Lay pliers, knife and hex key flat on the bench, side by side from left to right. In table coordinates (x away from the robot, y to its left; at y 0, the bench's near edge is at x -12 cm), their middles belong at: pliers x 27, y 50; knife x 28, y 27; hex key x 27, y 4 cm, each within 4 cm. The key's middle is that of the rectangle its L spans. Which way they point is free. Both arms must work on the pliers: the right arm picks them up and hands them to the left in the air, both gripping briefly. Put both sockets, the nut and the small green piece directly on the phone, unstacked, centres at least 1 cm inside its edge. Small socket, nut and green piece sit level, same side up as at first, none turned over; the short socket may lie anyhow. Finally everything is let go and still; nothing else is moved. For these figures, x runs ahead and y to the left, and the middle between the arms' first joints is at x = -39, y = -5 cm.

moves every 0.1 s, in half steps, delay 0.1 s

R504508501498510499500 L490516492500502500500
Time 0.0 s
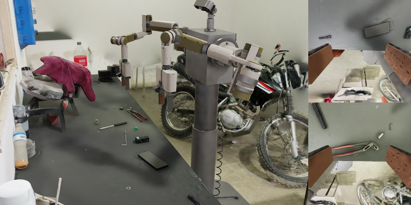C520 R452673790500600501467499595084 L513637603500600501465499594084

R502514505498518499500 L478532484498504499500
R511530506500534500500 L462562469498508499495
R514542507500548500500 L449584458498510499495
R518548509500552500500 L445598453501510498493
R518550509500554500500 L441602451501512498495
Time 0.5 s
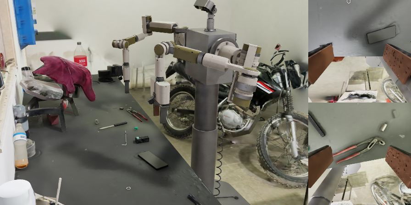C520 R455680790500600499497501600084 L505651595500600500471500596079

R518552509501554498494 L441604451498512499494
R518552509503556499494 L443602452500510500495
R520550509503556499495 L443602452501510498493
R521550507500554500500 L441604451499512497494
R519552507500554500500 L440604453498512499493
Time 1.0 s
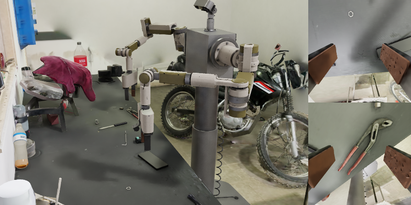C520 R461693791500600500548500588078 L489677582500600500481500598070

R520552509503556499500 L442604454500512500494
R518550509503552499500 L444600455501512498493
R516546508500548500500 L445596457501510498495
R512534508500536500495 L460572471500508500500
R510524508502524501495 L473550482
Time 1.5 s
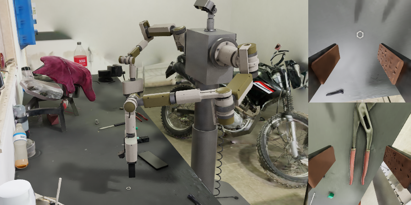C520 R465706792500600500583500555076 L475702569500600501491499600062

R502512505502512501500 L486524493
R498502506 L496508501
R496498505
R496500505
R495500507
R495500507
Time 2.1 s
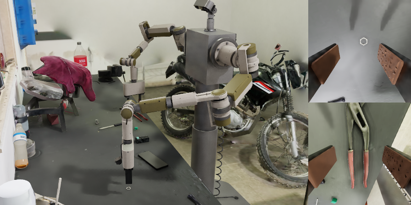C520 R467708792500600500587500549073 L472707568500600501492499600062

hold
hold
hold
R499510504 L499510504500500500487
R496522505 L497522509500500500487
R496540505 L495540513501498498482
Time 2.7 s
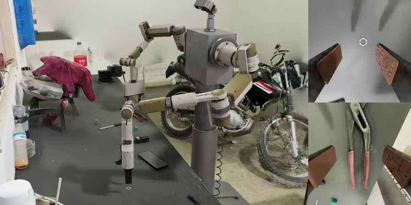C520 R466709793500600500587500549073 L472708568500600500493500600053

R496552505 L495554513501496498486
R501544504 L499546510500498500494
R503532503 L501532504
R502516501 L500516500
R500504500 L500506500
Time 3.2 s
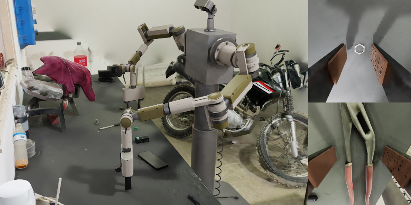C520 R465719794500600500588500548073 L471718570500600501491499600038

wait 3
R502502501
R502504501
hold
R500504500
R500504500
hold
R500504500
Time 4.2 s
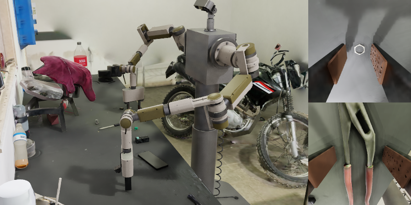C520 R465720794500600500587500548073 L471718570500600501491499600038

R500506500
hold
R500504500
R500504500
hold
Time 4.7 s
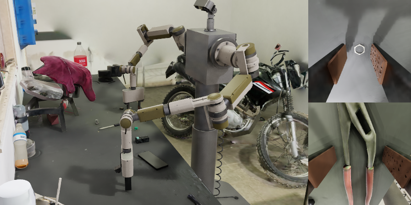C520 R465721794500600500587500548073 L471718570500600501491499600038

R500502500
R500500500
hold
hold
R499498502
R501496503
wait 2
L500504500
hold
L502502501
L502504501
hold
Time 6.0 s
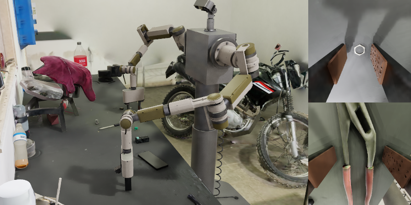C520 R466721794500600500587500549073 L471719570500600501491499600038

L500504500
L500504500
hold
L500502500
L500504500
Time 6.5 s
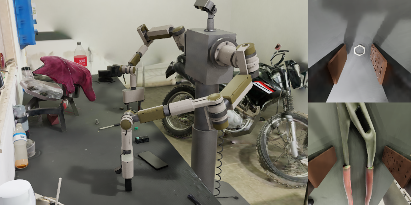C520 R466721794500600500587500549073 L471720570500600501491499600038

hold
L499504502
L500504500
L500502500
L498504499
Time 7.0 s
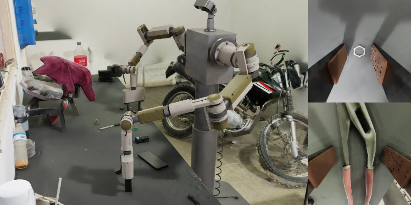C520 R466721794500600500587500549073 L471721570500600501491499600038

L498506499
hold
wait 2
L500498500
L502496501
hold
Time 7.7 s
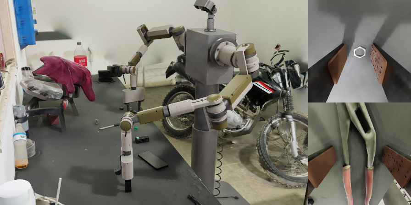C520 R466721794500600500587500549073 L471721570500600501491499600038

L500500500500500500463
L500500500500500500463
L500500500500500500483
L500500500500500500484
L500500500500500500484
hold
R500498500500500500460 L500482500
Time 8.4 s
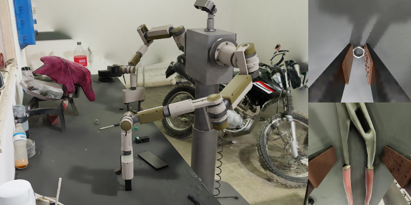C520 R466721794500600500587500549073 L471721570500600501491499600017

R500498500500500500460 L500464500
R498500499500500500460 L509448512
R500500500500500500460 L519442524
R500498500500500500460 L544462554
R500498500500500500460 L567482581
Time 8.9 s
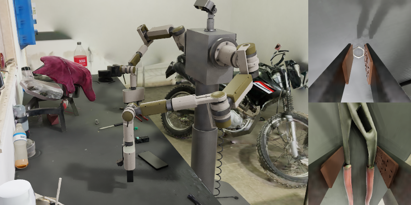C520 R466721794500600500587500549048 L474711575500600500491500600017

L578494592
L578498592498504499490
L577502593
L577502593
L576506591
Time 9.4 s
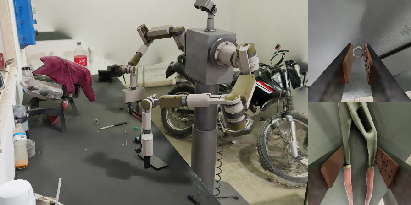C520 R466721794500600500587500549048 L492709597500600500492500600017

L572512589
L551528565
L535542540
L517538517
L506526506
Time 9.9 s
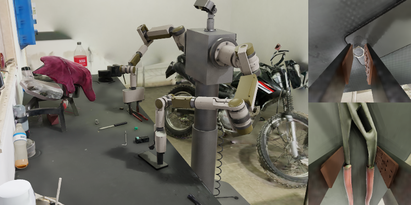C520 R466721794500600500587500549048 L508716616501600499493501600017

L502512501
L502504501
hold
hold
R500482500 L500500500500502500515
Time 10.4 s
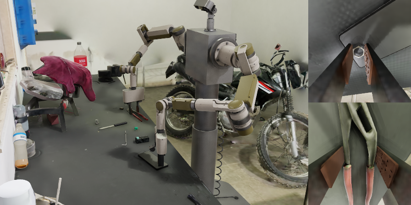C520 R466721794500600500587500549048 L508718616501600499493501600017

R500462500 L500500500500502500515
R494446476500498500490 L500498500500500500508
R490440452499494502490
R483458411499488502490 L497478501
R481476381500484500490 L499456504
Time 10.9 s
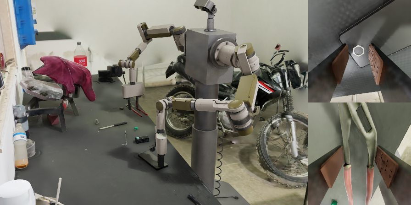C520 R464710787500600501586499551048 L508717616501600500493501600032

R481486364498480499490 L478440537501510504505
R481490364497480501490 L460434571501520509505
R482492366499482502490 L445448599500526511510
R485490365500482500490 L439464610500530511508
R483490364498480499490 L439474618502532511511
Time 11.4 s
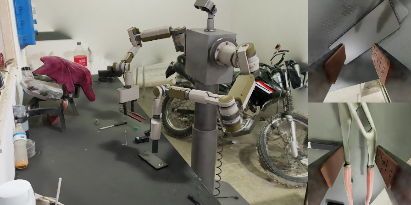C520 R459707754500600500577500564048 L500704632495600500508500600043

R483490364498480499490 L439478618502530511508
R485492365500482500490 L439478618502530511510
R485490365500482500490 L439478618504530512508
R485490369500482500490 L439478618504530512511
R486492372500484500490 L439478616505532510508
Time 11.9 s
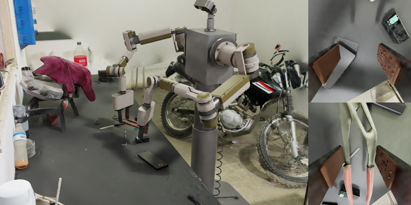C520 R454705720500600500565500576048 L484699662485599505535500594063

R490494403500488500490 L442480615505530510510
R496494433500490500490 L444480609505528510508
R499496466 L460484583504522506505
R500500489 L473488558503514503500
R500500500 L486494527501506503500
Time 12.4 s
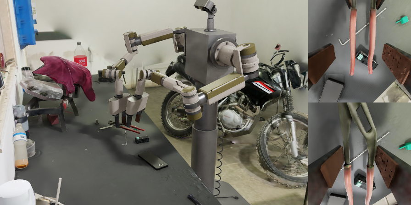C520 R452704702500600500558500581048 L470694687480597514556500583077

L497498508
hold
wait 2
L497520503
L491540507500504500500
L492548510
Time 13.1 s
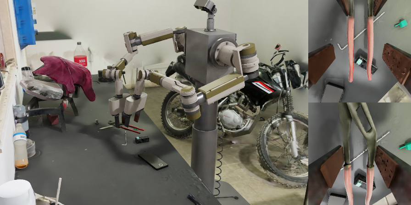C520 R452704702500600500558500581048 L468696690479597514558500582077

L492546510
L496528505500502500460
L499510502500502500460
L500502500500500500460
L500500500500500500460
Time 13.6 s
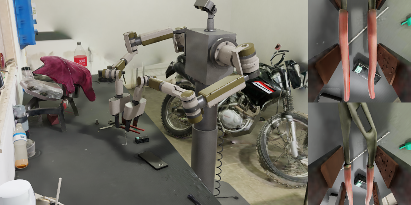C520 R451704702500600500558500581048 L467704691480597515559500581056

L500500500500500500460
L500500500500500500460
hold
hold
R500500500500500500525
R500500500500500500525
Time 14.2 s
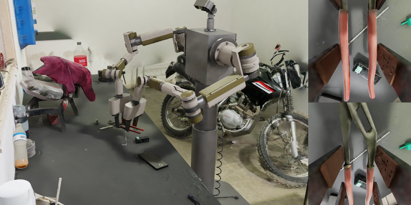C520 R451704702500600500558500581051 L467704691480597515559500581056

R500498500498502499518
hold
R502480501500498500500
R501460503
R519462536499478502500 L502500477500496500490
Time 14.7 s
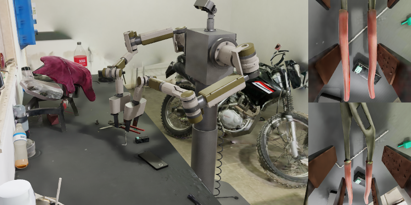C520 R452701701501600500557500582072 L467704691480597515559500581056

R538474573499456502500 L504502455500492500490
R539500593500446500495 L508504413500484500490
R537520594500444500495 L509504384500478500490
R513530588500444500495 L510506365498474499490
R493532580501442498500 L513504362500474500490
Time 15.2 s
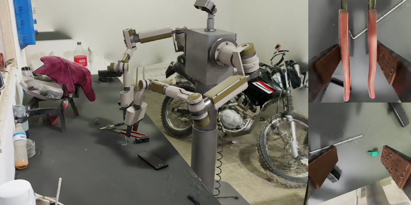C520 R461699720499600500515500599068 L469705672478597512548500587056

R466532571501444498495 L513504362500474500490
R448532562498444499500 L512506360500474500490
R431530556500446500495 L511504362500474500490
R422528551500450500500 L514504360498474499490
R439520533500464500500 L513504362500474500490
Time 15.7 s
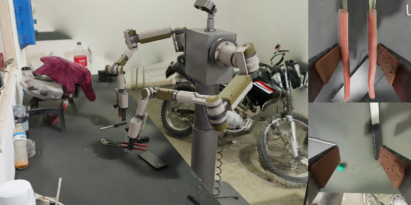C520 R449707736500600500460500592061 L472706637476597507527500596056

R458514523500478500500 L513506362500474500490
R479506512500488500500 L513504362500474500490
R494502504 L515504363500474500490
L514504360498474499490
L513504362498474499490
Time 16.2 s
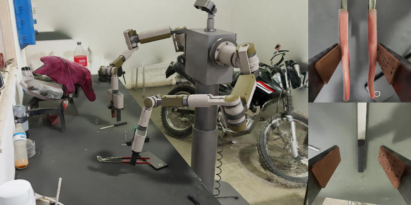C520 R441709740500600500447500585060 L475707602475597501504499600056

L514504365500474500490
L514504365500474500490
L515504363500474500490
L513504362500474500490
L513514369500474500490
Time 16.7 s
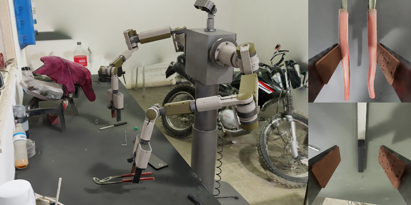C520 R441709741500600500447500585060 L479708567476597496480500598056

L512522377500476500490
L511540417500484500490
L506554453500490500490
L502544484
L501530498
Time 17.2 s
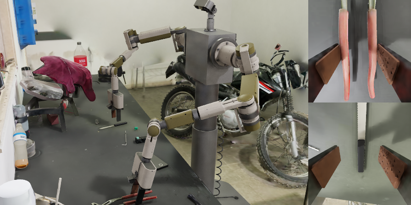C520 R441709741500600500447500585060 L481717544476597492465500594056

L500514500500500500514
L502504501500500500513
L500500500500500500509
hold
hold
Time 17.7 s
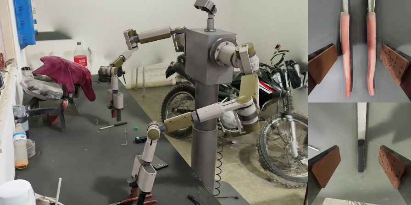C520 R441709741500600500447500585060 L481720544476597492465500594070

hold
R499512504500498500486
R498526506500494500486
R498542506500494500487
R498552506500496500490
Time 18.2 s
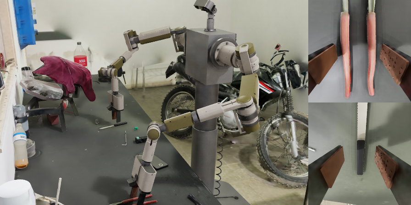C520 R440713741500600500445500583046 L481720544476597492465500594070

R501540504
R501524503
R500512500500500500461
R500506500500500500461
R500502500500500500482
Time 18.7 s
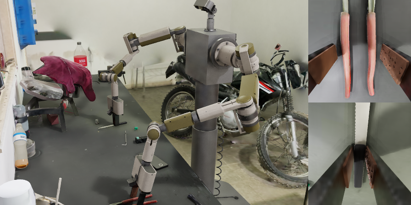C520 R440720742500600500444500583017 L481720544476597492465500594070

R500500500500500500485
R500500500500500500485
R502500501500500500485
R500482500 L499478502
R500466500 L499456504
R499448485500506500490 L493446544499504504500
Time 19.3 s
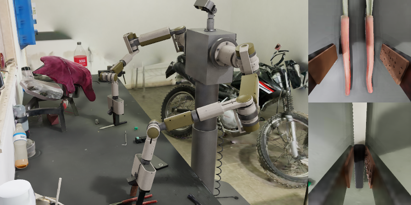C520 R440718742500600500444500583016 L480717544476597492466500594070

R502436471500512500490 L488444587498508506500
R505450432500530500490 L486460616498512506500
R510468395498544499490 L485474624497512508500
R516478378498548499490 L486482629497512508500
R516482378500550500490 L485488631498512506500
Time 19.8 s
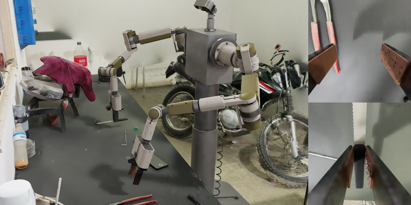C520 R441707726501600500469501595016 L477706569470595492472500596070

R515482380500546500490 L484488633500512506495
R516484385500544500490 L484488633499512508495
R513488416500532500490 L485488631497512508500
R510492442500520500490 L484488634500512506500
R506496470500510500490 L484488634500512506500
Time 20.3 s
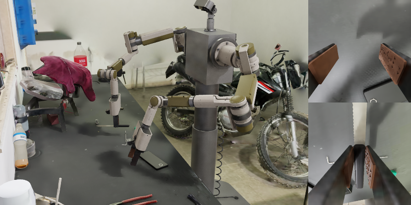C520 R445703700501600499506500600017 L473702603464593493482500598066

R503498491 L484488634500512506500
L484488634499512508500
L484488634499512508500
L485488637500512506495
L485486637500512506495
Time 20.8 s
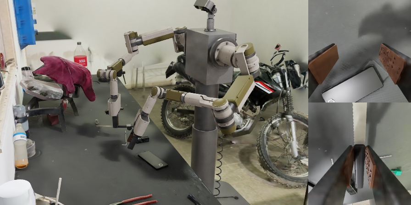C520 R445703698500600500509500600017 L469699637457590496492500600065

L485486637502512507500
L485488637502512507500
L486488635500512506500
L486488635500512506500
L486486633501512509500
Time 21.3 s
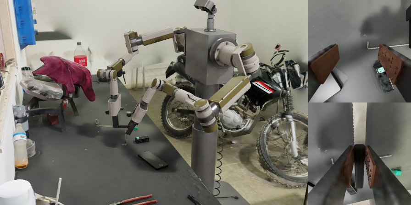C520 R445703698500600500509500600017 L465696671452588501502500600063

L488486629502510507500
L493492597501508504500
L495494568501506504500
L497498531
L500498511
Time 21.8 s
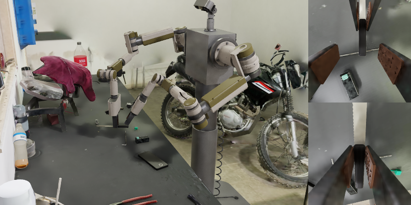C520 R445703698500600500509500600017 L462694696447585505509500600063

hold
hold
L489518500500500500488
L478534503500500500488
L477542500501500498487
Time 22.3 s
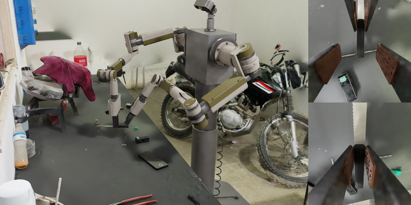C520 R445703698500600500509500600017 L461696696447585504509500600054

L478542503501502498490
L487526502500500500460
L497508501500500500460
L502502501500500500476
L500500500500500500485
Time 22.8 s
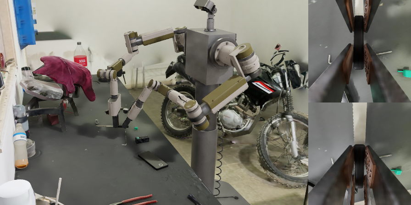C520 R445703698501600500510500600017 L457702697448585505509499600016

L498500499500500500485
L500500500500500500485
hold
R500500500500500500526
R500500500500500500526
R500498500500502500514
hold
R497482501
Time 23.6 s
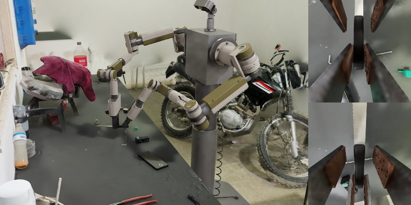C520 R445703698500600500510500600042 L457702697448585505509500600016

R497464503
R473464535500490513500 L501502479500498500490
R448474568500482523500 L504502459500494500490
R432496590501482526506 L507504420500490500490
R428512595501480528506 L509506393500486500490
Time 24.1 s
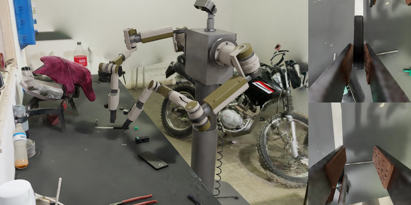C520 R438696707489599500500500600043 L458703691448585504507499600016

R429522598498478529506 L509508374498484499490
R430526600496480528500 L510508370498484499490
R430526600496480528505 L511508368500482500490
R430526600496480528500 L511508368500482500490
R434526595495482526500 L511506368500484500490
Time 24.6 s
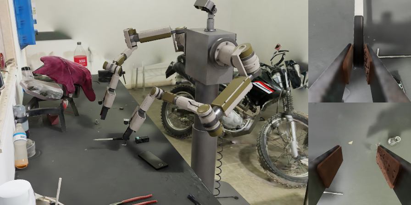C520 R419702730463593491479501598053 L460705659448585496492500600016

R439526593494482523500 L511506368500484500490
R455520571496488516500 L512508366498482499490
R470514553499494510500 L514508367498482499490
R486506522498496506500 L512508371500482500490
R497504508 L511510368500482500490
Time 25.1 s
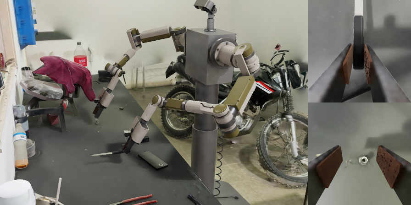C520 R407706747450585482467500594054 L463707626449585488477500597016

L510520376500484500490
L511528385498486499490
L508540424498490499490
L505552462
L504544489
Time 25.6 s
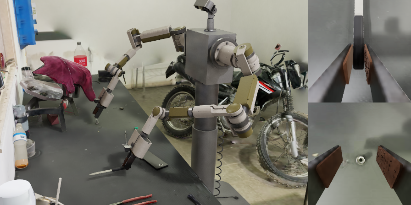C520 R406706748450585482467500594054 L465714600451585482466500594016

L503528497
L500512500500500500515
L500504500500500500515
L500500500500500500508
hold
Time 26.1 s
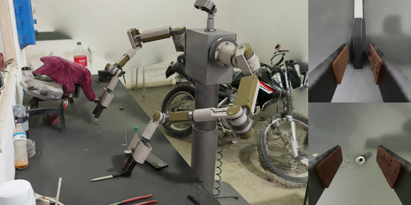C520 R406706748450585482467500594054 L466718599451585482466500594031

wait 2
R503512503500500500494 L499480502
R504526506500500500494 L499458502
R504540506500500500491 L495450543501524496500
R503550503500500500493 L493452578503544491500
R503538503 L491470597504552489506
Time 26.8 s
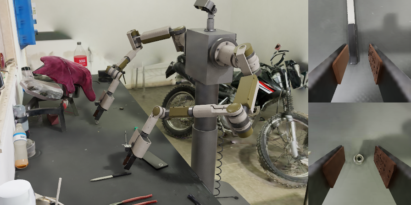C520 R407712749450585482466500594045 L466711605452587488477501597031

R504524501 L490486605501556490506
R502512501500500500460 L491496607500558489506
R500506500500500500460 L491498607498558489500
R500502500500500500478 L491498609498556489505
R500500500500500500486 L491500609496558488500
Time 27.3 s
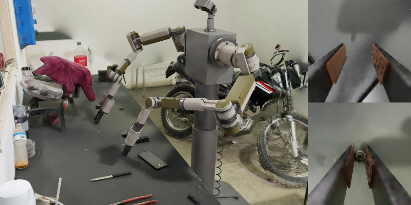C520 R407717750450585482466500594016 L464709633462592512531500595041

R500500500500500500486 L491500609495558490505
R500500500500500500486 L490498611495558490500
L491500609493558491505
L490500611492558493500
L492500612490558492505
